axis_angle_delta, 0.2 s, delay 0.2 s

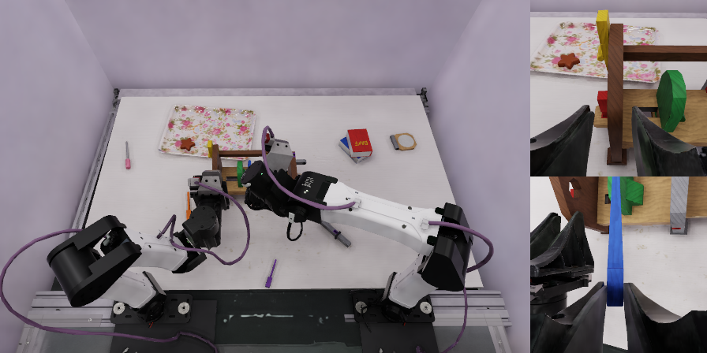R 231 48 205, 70 30 -65, 5 -93 -37, 14. L 303 157 142, 100 4 1, 4 -100 0, 38. Camera -189 24 952, 53 -1 -85, 0 -100 0

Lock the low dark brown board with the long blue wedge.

right position: -3.8 -1.6 -4.5; rotation: -0.62 0.33 0.71 3.8; gripper: 0.0
left position: -0.2 -0.1 -0.4; rotation: -0.15 0.40 -0.90 1.1
